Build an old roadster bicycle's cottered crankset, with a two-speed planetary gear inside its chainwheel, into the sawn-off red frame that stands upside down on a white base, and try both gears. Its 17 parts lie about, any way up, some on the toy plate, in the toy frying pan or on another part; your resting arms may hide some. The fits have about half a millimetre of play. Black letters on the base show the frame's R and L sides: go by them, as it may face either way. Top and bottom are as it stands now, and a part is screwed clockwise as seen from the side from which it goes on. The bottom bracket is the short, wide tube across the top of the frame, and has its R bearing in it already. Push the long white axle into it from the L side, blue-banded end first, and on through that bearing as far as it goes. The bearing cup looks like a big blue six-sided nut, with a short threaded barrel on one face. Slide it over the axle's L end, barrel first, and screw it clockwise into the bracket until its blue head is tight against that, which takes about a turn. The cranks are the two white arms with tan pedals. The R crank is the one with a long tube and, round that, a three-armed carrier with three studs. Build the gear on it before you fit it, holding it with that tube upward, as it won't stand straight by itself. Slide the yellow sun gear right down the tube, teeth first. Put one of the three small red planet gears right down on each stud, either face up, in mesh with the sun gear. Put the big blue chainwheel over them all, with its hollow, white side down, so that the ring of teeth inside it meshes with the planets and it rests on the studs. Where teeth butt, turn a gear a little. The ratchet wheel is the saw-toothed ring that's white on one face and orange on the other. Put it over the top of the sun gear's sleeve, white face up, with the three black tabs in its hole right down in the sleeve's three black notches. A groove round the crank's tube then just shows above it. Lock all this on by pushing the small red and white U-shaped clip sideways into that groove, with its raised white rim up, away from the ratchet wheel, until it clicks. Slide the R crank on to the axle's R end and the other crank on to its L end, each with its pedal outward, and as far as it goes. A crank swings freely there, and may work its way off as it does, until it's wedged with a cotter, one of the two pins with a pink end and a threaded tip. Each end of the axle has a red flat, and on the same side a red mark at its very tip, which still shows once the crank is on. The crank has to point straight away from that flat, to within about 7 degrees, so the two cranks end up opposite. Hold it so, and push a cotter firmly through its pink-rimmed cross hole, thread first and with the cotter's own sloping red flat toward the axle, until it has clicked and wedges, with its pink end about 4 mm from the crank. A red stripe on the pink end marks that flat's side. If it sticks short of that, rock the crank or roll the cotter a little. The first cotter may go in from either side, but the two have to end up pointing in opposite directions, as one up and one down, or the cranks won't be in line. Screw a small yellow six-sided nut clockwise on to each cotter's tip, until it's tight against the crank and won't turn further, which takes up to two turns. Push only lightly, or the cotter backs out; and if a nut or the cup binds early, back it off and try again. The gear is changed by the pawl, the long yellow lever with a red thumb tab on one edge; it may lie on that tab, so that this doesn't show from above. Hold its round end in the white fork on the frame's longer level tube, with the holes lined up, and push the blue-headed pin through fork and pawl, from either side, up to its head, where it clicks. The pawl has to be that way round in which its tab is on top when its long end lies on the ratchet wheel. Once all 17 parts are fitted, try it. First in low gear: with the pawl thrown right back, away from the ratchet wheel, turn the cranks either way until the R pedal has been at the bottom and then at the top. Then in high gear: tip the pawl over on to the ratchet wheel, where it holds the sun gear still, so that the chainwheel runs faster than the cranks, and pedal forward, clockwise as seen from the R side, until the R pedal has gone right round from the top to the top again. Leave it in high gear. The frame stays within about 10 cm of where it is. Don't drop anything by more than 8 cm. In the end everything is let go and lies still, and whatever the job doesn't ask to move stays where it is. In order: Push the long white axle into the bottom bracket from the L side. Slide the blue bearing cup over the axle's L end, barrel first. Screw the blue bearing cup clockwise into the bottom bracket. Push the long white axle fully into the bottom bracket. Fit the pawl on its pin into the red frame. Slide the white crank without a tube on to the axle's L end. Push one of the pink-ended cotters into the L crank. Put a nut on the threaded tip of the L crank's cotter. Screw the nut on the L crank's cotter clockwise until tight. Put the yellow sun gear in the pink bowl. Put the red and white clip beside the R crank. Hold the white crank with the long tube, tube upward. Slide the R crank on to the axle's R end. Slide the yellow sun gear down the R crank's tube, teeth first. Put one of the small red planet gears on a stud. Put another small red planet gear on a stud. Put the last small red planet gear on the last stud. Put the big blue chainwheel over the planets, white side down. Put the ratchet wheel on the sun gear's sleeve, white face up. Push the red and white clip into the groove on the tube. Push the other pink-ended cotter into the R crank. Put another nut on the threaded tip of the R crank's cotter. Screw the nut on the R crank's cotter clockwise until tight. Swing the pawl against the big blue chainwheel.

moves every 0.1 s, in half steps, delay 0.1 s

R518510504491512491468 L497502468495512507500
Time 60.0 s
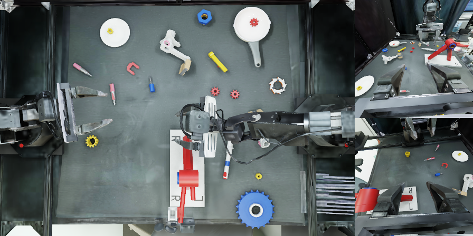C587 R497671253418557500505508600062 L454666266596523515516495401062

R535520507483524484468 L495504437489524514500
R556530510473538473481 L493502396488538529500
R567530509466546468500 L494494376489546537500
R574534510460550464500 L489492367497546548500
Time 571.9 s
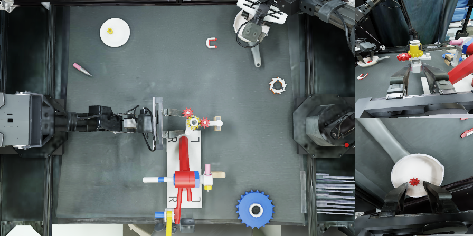C587 R563707344503600502410501543041 L511682256600500500500499400028

R504502498499500498492
R502500499499500498492
R504500498499500498492
R502500499500500500492
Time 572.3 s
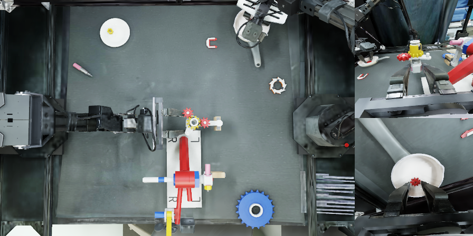C587 R563707344503600502410502543030 L511682256600500500500499400028

R500500500500500500492
R502502499500500500495
R502500499500500500495
R500502500500500500506
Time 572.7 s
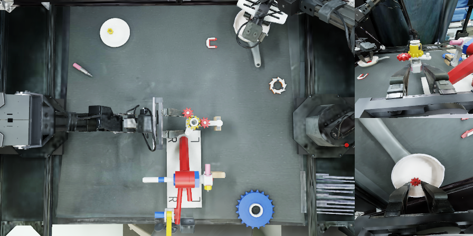C587 R563707344503600502409502543029 L511682256600500500500499400028

hold
hold
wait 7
R502476499
R501452497
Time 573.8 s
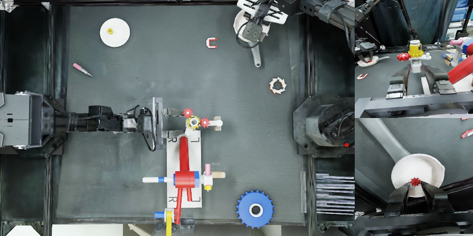C587 R564707343503600502409502542030 L511682256600500500500499400028

R500436500
R493426508
R491442513504500504500
R490462516504500504500
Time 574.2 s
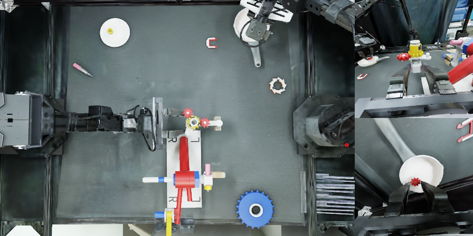C587 R565700341505600499410505543030 L511682256600500500500499400028

R490474516506500504500
R489480514507500505500
R488482513507500505500
R488480513507500505500
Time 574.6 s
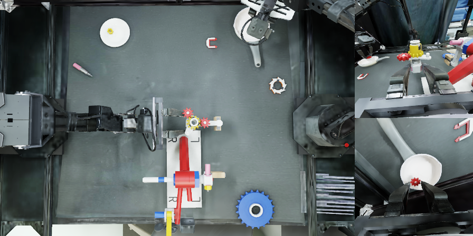C587 R565698341505600499410505543030 L511682256600500500500499400028

R491486509
R492490506
R496494504
R496496502
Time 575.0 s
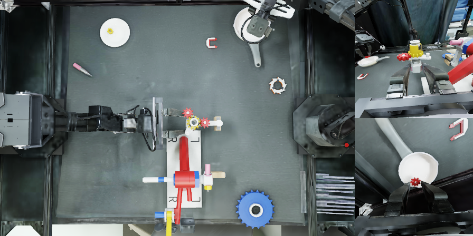C587 R564696343504600501410503543030 L511682256600500500500499400028

hold
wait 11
R488484477
R474466457
R454450427498496501500
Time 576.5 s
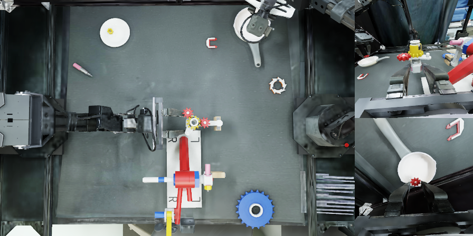C587 R563694342503600503410501543029 L511682256600500500500499400028

R448446405498494501500
R452454408497494499500
R459462418497494499500
R467470425
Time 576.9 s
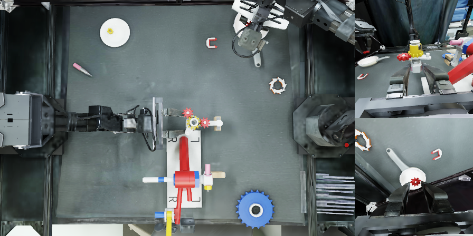C587 R553683329501600504409499541029 L511682256600500500500499400028

R481484449497498499500
R478486448497496499500
R475484441497496499500
R468478431497494499500
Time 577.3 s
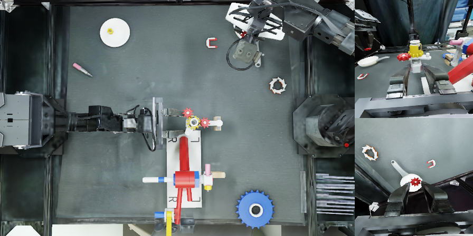C587 R548678320500600504408498539029 L511682256600500500500499400028

R478488446496494497500
R477486449
R472482445497498499500
R461474435498494501500
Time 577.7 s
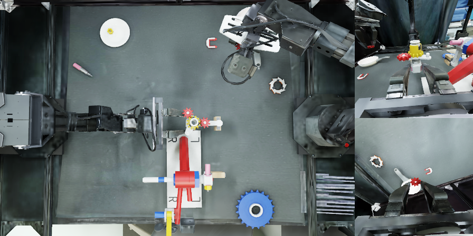C587 R544674310500600503407499537029 L511682256600500500500499400028

R469482451498494501500
R469482451498494501500
R467480447497496499500
R460476433497494499500
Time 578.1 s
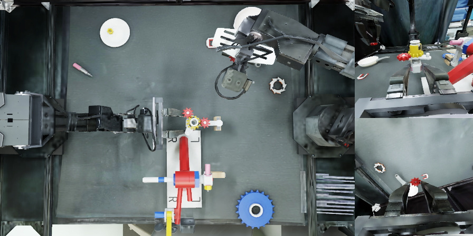C587 R538670301499600503406498534029 L511682256600500500500499400028

R469484451
R469486451498494501500
R464484446
R457482432497494499500
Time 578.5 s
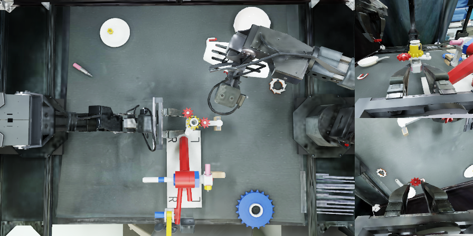C587 R532666292499600503405498531029 L511682256600500500500499400028

R468490449497494499500
R469494451496496497500
R462494447498498496500
R456492430497496495500
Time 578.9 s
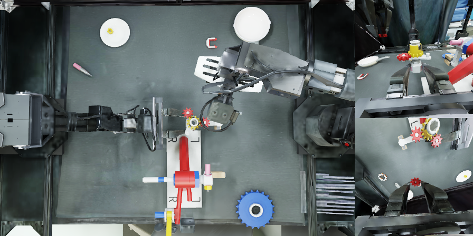C587 R526662282498600502404497529029 L511682256600500500500499400028

R467498447498494496500
R469500451
R461498446498498496500
R455498433497498495500
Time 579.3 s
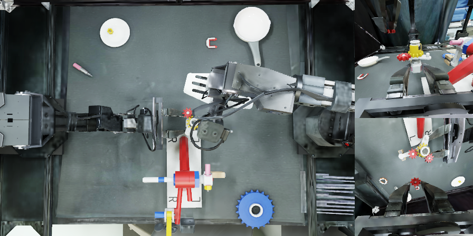C587 R520659273498600501404498526029 L511682256600500500500499400028

R468500445498496496500
R469500446
R463500445498500496500
R454500431
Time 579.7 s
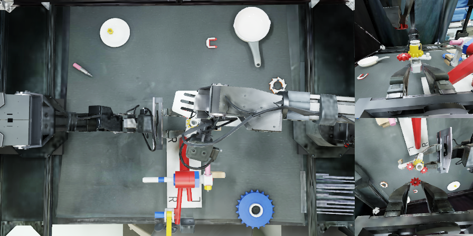C587 R515658263499600501403499525029 L511682256600500500500499400028

R466502446
R472520454
R474532462498500496500
R473536460
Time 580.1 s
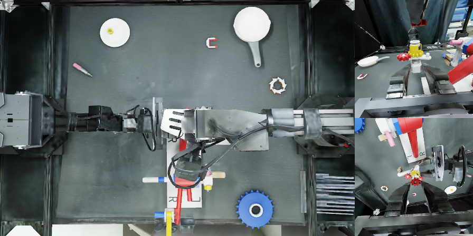C587 R509658254500600500403500525029 L511682256600500500500499400028

R477532462
R483524475
R488526486
R494528492
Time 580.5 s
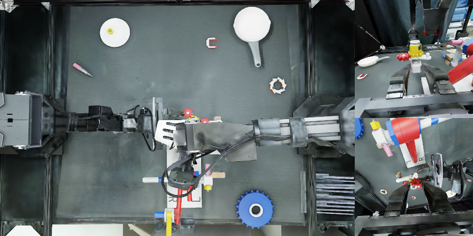C587 R506662249501600500403501524029 L511682256600500500500499400028

R497530495
R500534496
R501534497
R504536498
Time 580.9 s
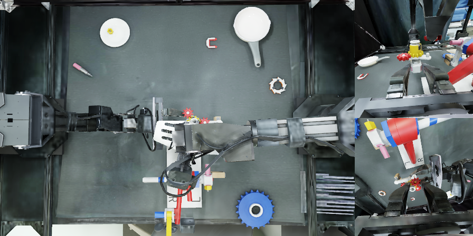C587 R505664249499600500403499524029 L511682256600500500500499400028

R503534496
R504530496
R504522496
R504520496
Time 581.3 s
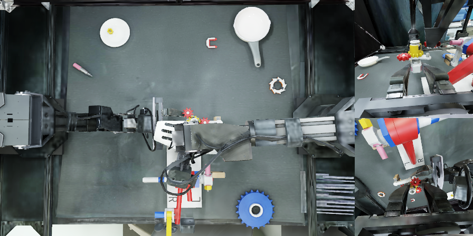C587 R505667249499600500403499524029 L511682256600500500500499400028

R504518496
R504516496
R504518496
R501510497
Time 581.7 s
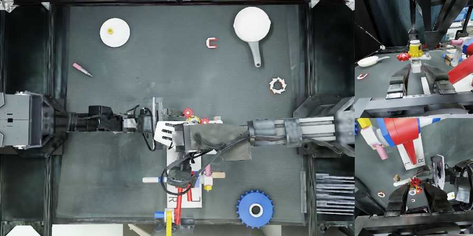C587 R505668249500600500403500524029 L511682256600500500500499400028

R501508497
R502504499
hold
hold
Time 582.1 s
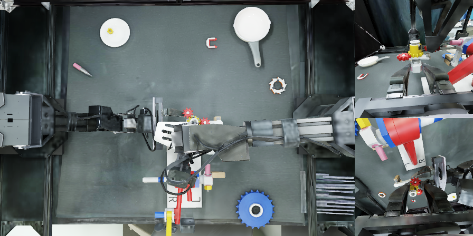C587 R505669248501600500403501524029 L511682256600500500500499400028

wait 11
R502502504500504500500
R501504506500506500500
R500506509500506500500
R502506513501508502500
R503506510
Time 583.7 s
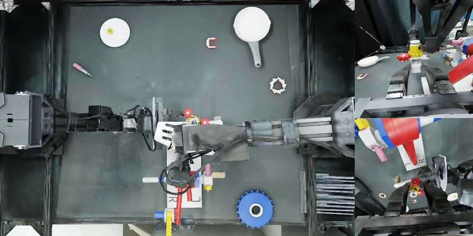C587 R505670248501600500404501527029 L511682256600500500500499400028

R501502511
R500496509
R500498509
R500498509
R498496510
R500496509
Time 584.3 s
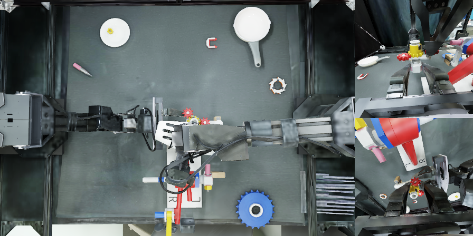C587 R506671248501600500404501528029 L511682256600500500500499400028

R501496506
R501496502
R499496498
R499494498
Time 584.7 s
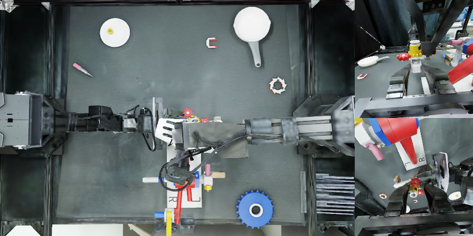C587 R506671250501600500404501529029 L511682256600500500500499400028

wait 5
R499502498
R500504500
R501506502
R501508502
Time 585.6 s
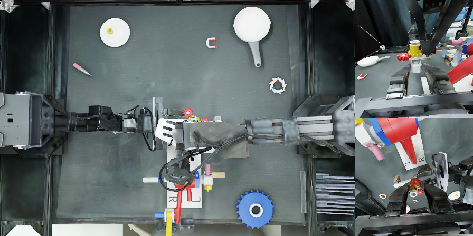C587 R506670250501600500404501529029 L511682256600500500500499400028

R501508502
R502510504
R501508502
R502506504
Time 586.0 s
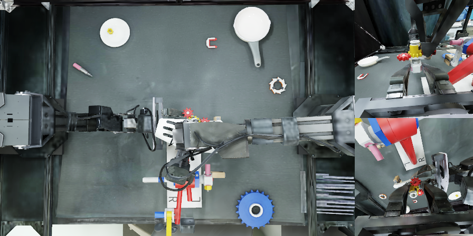C587 R506671250500600500404500529029 L511682256600500500500499400028

R501504502
R501504502
R501506502
R501504502
R501504502
R501504502
R502504504
R501504502
R501506502
R502504504
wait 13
R500500500499512498500
R499502498499528498500
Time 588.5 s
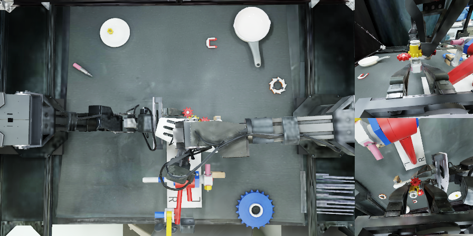C587 R506671250500600500405500530029 L511683256600500500500499400028

R500502500499524498500
R498494496499514503500
R498492496499490503500
R498492496499470503500
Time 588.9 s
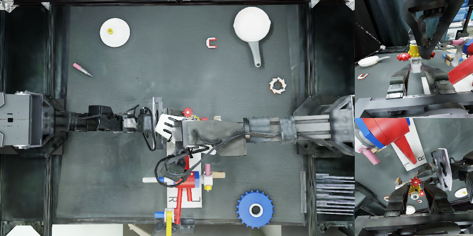C587 R506673250502600500408501539029 L511682256600500500500499400028

R498492496499460503500
R498492496499458503500
R498490496499476503500
R498490496499492503500
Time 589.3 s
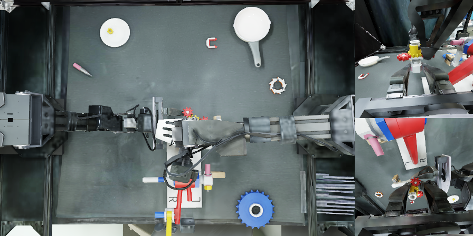C587 R506673250502600500402502519029 L511682257600500500500499400028

R500490496501512502500
R500490496501528502500
R499492498501522502500
R498490496499508503500
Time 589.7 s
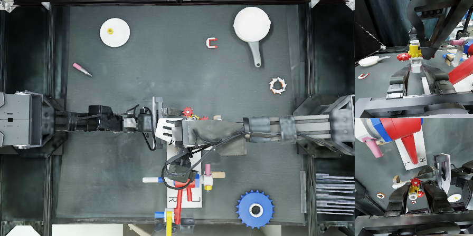C587 R506673250502600499404502526029 L511682257600500500500499400028

R498490496
R498492496
R499490498
R499490498
R498492496
R498490496
R499492498
R498492496
R499492498
R499492498
R499494498
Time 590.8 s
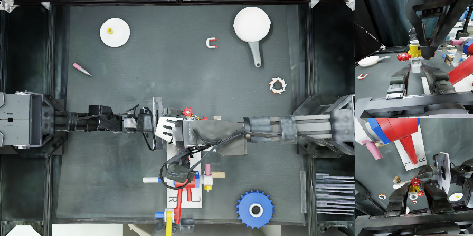C587 R506672250501600499404501528029 L511682257600500500500499400028

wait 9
R500504500
R500506500
R501510502
R503512501
R503512501
R503512501
